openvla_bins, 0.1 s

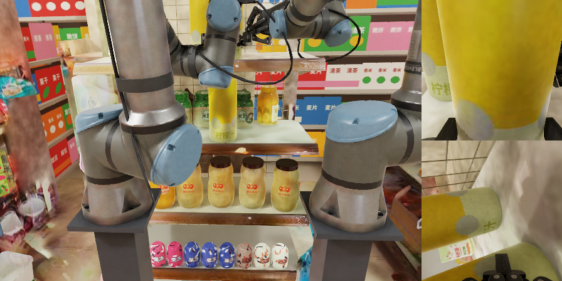R 103 -342 997, -84 30 45, 35 93 5, 1. L 52 -299 953, 9 -10 99, 100 1 -9, 88. Camera 380, -2 -93 -36

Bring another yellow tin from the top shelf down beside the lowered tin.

128 125 127 128 128 128 0 128 126 127 128 128 128 139
